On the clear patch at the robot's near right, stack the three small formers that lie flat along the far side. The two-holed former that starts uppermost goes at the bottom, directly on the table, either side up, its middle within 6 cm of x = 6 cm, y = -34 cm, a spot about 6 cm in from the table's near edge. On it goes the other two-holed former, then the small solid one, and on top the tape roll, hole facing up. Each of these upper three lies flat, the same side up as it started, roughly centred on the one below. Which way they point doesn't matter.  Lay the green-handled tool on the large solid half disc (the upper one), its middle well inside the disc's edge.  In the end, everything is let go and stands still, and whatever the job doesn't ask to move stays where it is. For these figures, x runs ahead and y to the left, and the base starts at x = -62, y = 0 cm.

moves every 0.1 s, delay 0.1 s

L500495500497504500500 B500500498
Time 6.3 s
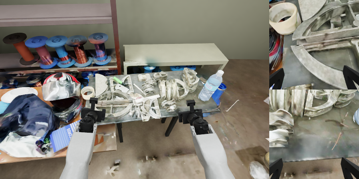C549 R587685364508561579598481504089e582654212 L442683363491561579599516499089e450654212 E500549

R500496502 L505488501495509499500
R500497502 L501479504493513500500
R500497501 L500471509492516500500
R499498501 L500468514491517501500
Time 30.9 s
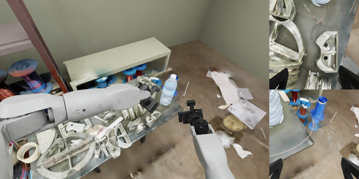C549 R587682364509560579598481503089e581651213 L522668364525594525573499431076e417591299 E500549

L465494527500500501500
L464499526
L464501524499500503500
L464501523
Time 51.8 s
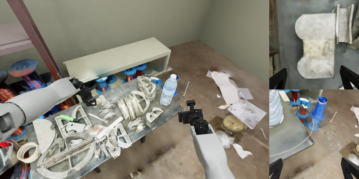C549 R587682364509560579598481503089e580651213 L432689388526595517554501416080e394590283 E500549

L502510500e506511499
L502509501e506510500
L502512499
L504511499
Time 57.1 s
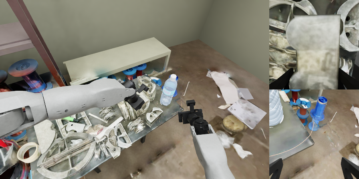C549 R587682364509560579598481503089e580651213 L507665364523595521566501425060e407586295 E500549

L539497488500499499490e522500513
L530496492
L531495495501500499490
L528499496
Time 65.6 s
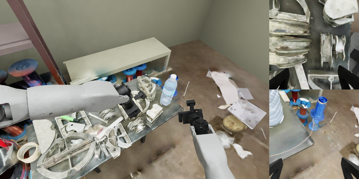C549 R587682364509560579598481503089e580651213 L499664353521596517552503414073e398576294 E500549

L460503497500507503500
L469506496499503502500
L468503501500503503500e483501485
L466498503501507502500e481501482
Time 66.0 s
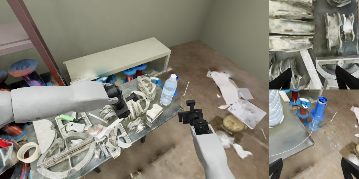C549 R587682364509560579598481503089e580651213 L486665352520597515542505410066e391573289 E500549

L461502499500507502500
L469508495499503502500
L468505498500504503493e485504483
L467500501501507502493e483505480
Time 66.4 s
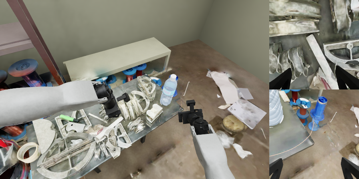C549 R587682364509560579598481503089e580651213 L476665352519597513535506407066e385571284 E500549

L462502499501507502500
L468510492499503502500
L468506496500503503500e486505481
L467501500501507502500e486507479
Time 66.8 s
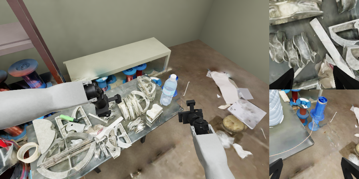C549 R587682364509560579598481503089e580651213 L463664352517598513525508403059e379570277 E500549

L462503499501508502500
L470510491498503502500
L467507494499503503493e489507481
L466502498501507502493e488509478
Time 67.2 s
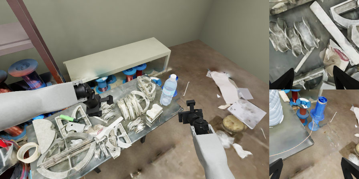C549 R587682364509560579598481503089e580651213 L452663352517598512515510402057e375570271 E500549

L461505498501508502500
L468513490498503502500
L467510493499503502500e491508481
L466504496500507502500e491508479
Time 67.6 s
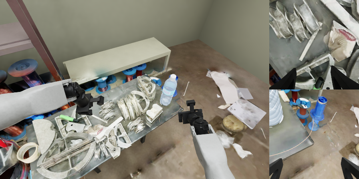C549 R587682364509560579598481503089e580651213 L442663353516598513506512401052e371571265 E500549

L460506495500508503500
L470511491499504502500
L468509492500503502493
L465505495500506502493
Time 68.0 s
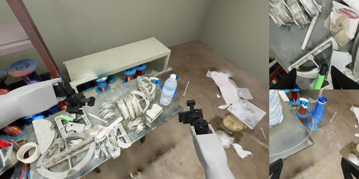C549 R587682364509560579598481503089e580651213 L429662353515598513495514401050e368571259 E500549

L460504496501508502500e492502482
L471504497500504502500e495505486
L469506495500503502500
L465511491499507502500
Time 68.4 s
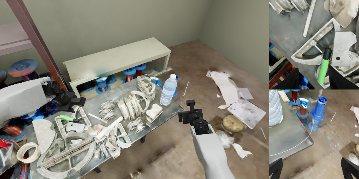C549 R587682364509560579598481503089e580651213 L418660354515598515486517402044e365571254 E500549

L460509492500508502500
L470505495500504502500
L473509496500503502494
L476513497501504501494
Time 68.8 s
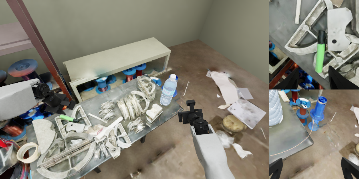C549 R587682364509560579598481503089e580651213 L407662352514598514477517404044e363569250 E500549

L479514497501505501500
L480514496500504501500
L485511496
L492513497
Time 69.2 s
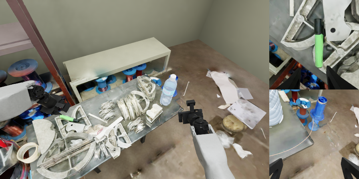C549 R587682364509560579598481503089e580651213 L400665353514598515469518407038e363570249 E500549

L497514497
L499515496
L500515496
L502514498e503511501
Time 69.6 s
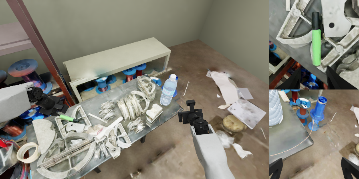C549 R587682364509560579598481503089e580651213 L397668353513598515470518406038e363570249 E500549

L501514498e503511501
L501516494
L500514493
L500509495
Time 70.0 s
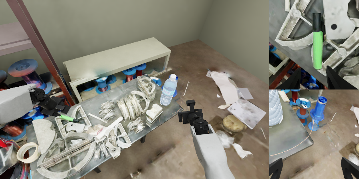C549 R587682364509560579598481503089e580651213 L398670353514598515470518406038e364573250 E500549

L499506497
L499505497
L499505497
L499505497
L499505497
L499505497
L499505497
L499504497
L500503499
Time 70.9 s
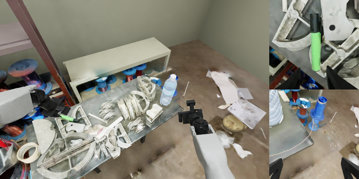C549 R587682364509560579598481503089e580651213 L398672353514598514470518406038e364573250 E500549

hold
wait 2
L500511501
L500522502500498500500
L502528501
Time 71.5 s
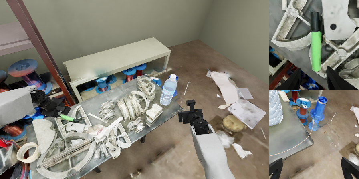C549 R587682364509560579598481503089e580651213 L397674353513598515471518406038e365574250 E500549

L505526499
L504520501
L502515503
L501510502
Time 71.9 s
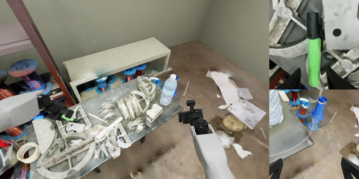C549 R587682364509560579598481503089e580651213 L398682354513598514472518406038e367578253 E500549

L502509500
L502508500
L501509500
L502509500
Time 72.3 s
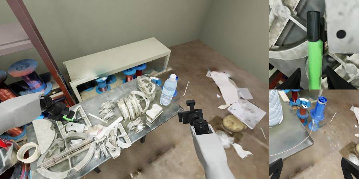C549 R587682364509560579598481503089e580651213 L398685354513598515472518406038e368579254 E500549

L502510500
L502509500
L501506500
L501502500
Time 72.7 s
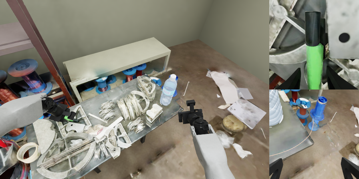C549 R587682364509560579598481503089e580651213 L399688355513598514472518406038e369580255 E500549

hold
hold
L500501500500500500462
L500501500500500500462
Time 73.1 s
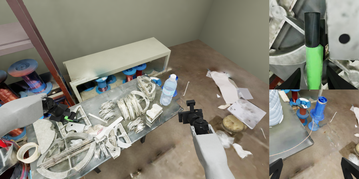C549 R587682364509560579598481503089e580651213 L399689354513598514472517406031e369581255 E500549

L500501500500500500478
L500501500500500500480
L500501500500500500480
L500501500500500500480
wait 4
L500494502
L501487503
L501474503
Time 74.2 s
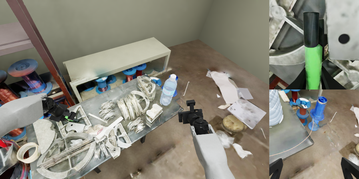C549 R587682364509560579598481503089e580651213 L400688354513598513471517406021e369580255 E500549

L500463504
L485457497502502501490
L474459487502505501490
L466476477500507500490
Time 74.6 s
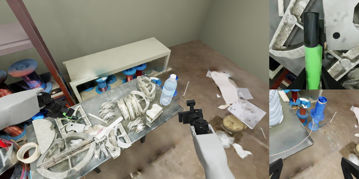C549 R587682364509560579598481503089e580651213 L400676353514598513468517407021e366575251 E500549

L465491475500507500490
L468498476500507501490
L471500475500507501490
L473500474500508500490
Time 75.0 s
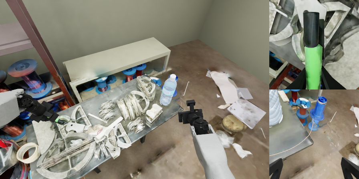C549 R587682364509560579598481503089e580651213 L387671344515598512458517411021e361569242 E500549

L473501474500507500490
L474506477500505500490
L478511482500504500490
L484512485499504500490
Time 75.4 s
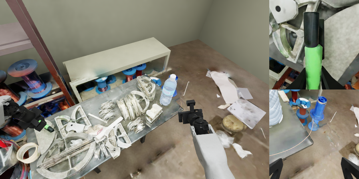C549 R587682364509560579598481503089e580651213 L377672335516598511449518416021e358566235 E500549

L489511489499503500490
L493506493
L497507497
L498508500
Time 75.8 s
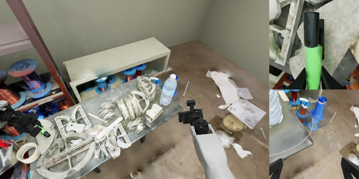C549 R587682364509560579598481503089e580651213 L374675331517598510446517418021e358566233 E500549

L499510499
L500510499
L502510500
L502509501
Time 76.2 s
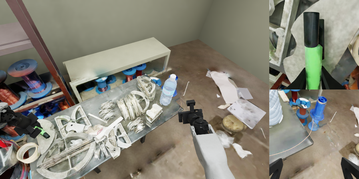C549 R587682364509560579598481503089e580651213 L373678331516598510446517418021e358566233 E500549

L500507500
L500505499
L500503500
hold
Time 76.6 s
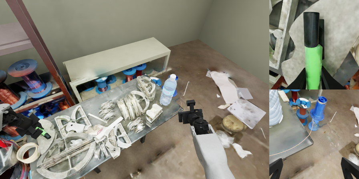C549 R587682364509560579598481503089e580651213 L373680331516598510446517418021e358567234 E500549

hold
L501501500500501500522
L501501500500501500522
L501501500500501500519
hold
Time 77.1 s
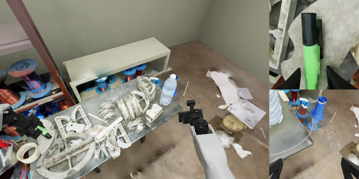C549 R587682364509560579598481503089e580651213 L373680331516598510446517418040e358567234 E500549

hold
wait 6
L497488499
L495475498
L492464492499495500500
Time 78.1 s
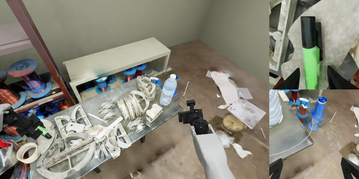C549 R587682364509560579598481503089e580651213 L374679329516598508444516419041e358566233 E500549

L486456491500490500500
L486471486499485500500
L490488481497481499500
L494499478496481498500
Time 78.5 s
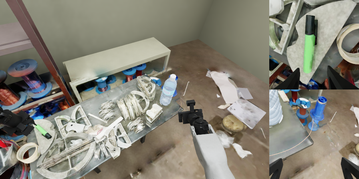C549 R587682364509560579598481503089e580651213 L371666327516598510454516412041e356560226 E500549

L499502477496482498500
L497503476496481498500
L495502476496481497500
L492502476496481497500
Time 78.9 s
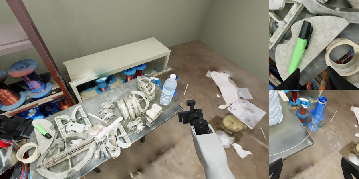C549 R587682364509560579598481503089e580651213 L371665319518598510483513402041e355557220 E500549

L493502476496481498500
L495502477497481497500
L497502477497481497500
L495502476497481497500
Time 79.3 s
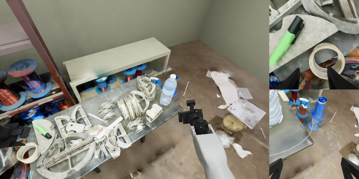C549 R587682364509560579598481503089e580651213 L370665311520597511510509401041e354553213 E500549

L495501476498481497500
L494501476498481497496
L494501476498481496500
L495502477498481496500e501483486
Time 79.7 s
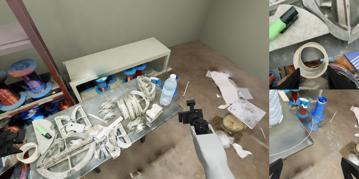C549 R587682364509560579598481503089e580651213 L369666303522596515536506407039e354549207 E500549

L495502476498481496500e501482487
L498510475498479496500e501485490
L500517473498480496500e501489493
L498517475497487498500
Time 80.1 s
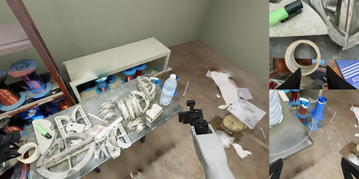C549 R587682364509560579598481503089e580651213 L369667297524595521559503419037e354545203 E500549

L499513489498495499500
L501510499
L502508503
L503509503
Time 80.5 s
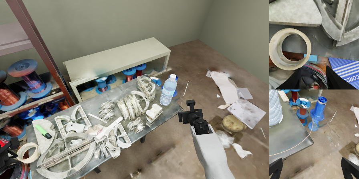C549 R587682364509560579598481503089e580651213 L368671292523595521565501424037e354544202 E500549

L503509501
L502509500
L502509499
L501506499
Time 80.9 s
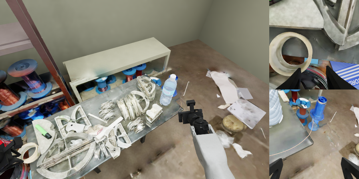C549 R587682364509560579598481503089e580651213 L369674293523595521565501424037e354546204 E500549

L501503500
L500502499
L499502498
L499502499
L499502499
L500502498
L500502499
L500502498
L500502498
L500502499
L500502499
L500502498
L500502499
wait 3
L501510505
L502519510
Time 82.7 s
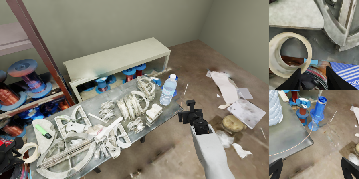C549 R587682364509560579598481503089e580651213 L369675293523595521565501424037e354547205 E500549

L505524511
L508523508
L506519505
L503515504
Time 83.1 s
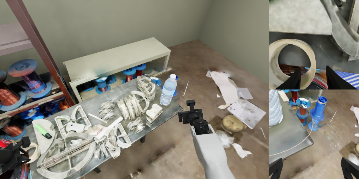C549 R587682364509560579598481503089e580651213 L370682297524595521565501424037e354552210 E500549

L502509503
L502507503
L502508502
L502509501
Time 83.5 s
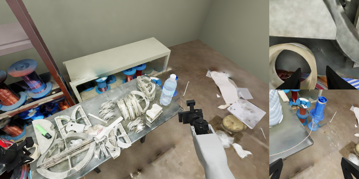C549 R587682364509560579598481503089e580651213 L371687298524595521565501424037e354555213 E500549

L503509501
L502508502
L502508502
L501505501
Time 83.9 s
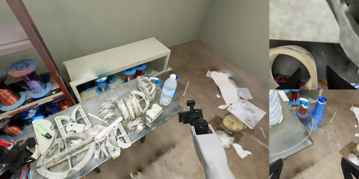C549 R587682364509560579598481503089e580651213 L372690299524595521565501424037e355557214 E500549

L501502500
hold
hold
L499501500500499500463
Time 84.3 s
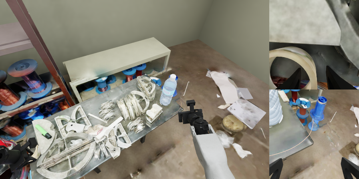C549 R587682364509560579598481503089e580651213 L372690299524595521565500424037e355558215 E500549

L500501500500499500463
L499501500500500501478
L499501499500500500490
L499501500500500500490
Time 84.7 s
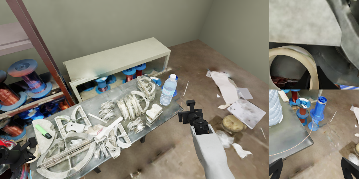C549 R587682364509560579598481503089e580651213 L372690299524595521566501425011e355557215 E500549

L499501500500500501490
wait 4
L499487500
L498473499
L499454499
L494441504
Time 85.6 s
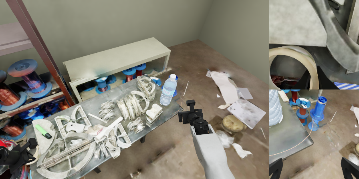C549 R587682364509560579598481503089e580651213 L375688297525595519565499424011e354556213 E500549

L504438509
L517443509501499500490
L529463510
L534480513501499499490e500497504
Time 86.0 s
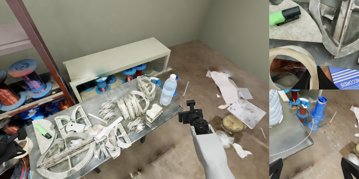C549 R587682364509560579598481503089e580651213 L376663299522595521567501425011e354544204 E500549

L536488514e499502510
L527495506
L528501504
L530502507499499500490
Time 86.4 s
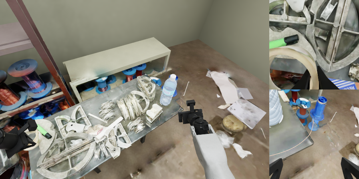C549 R587682364509560579598481503089e580651213 L388657305522595523567502426011e354544206 E500549

L537500512500498499490
L532499509
L529498513
L531497515
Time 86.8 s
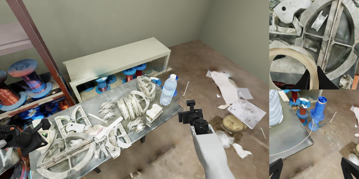C549 R587682364509560579598481503089e580651213 L400659307523595521569500427011e354549210 E500549

L536497516501499500490
L530497512
L532498511
L533498513500500499490
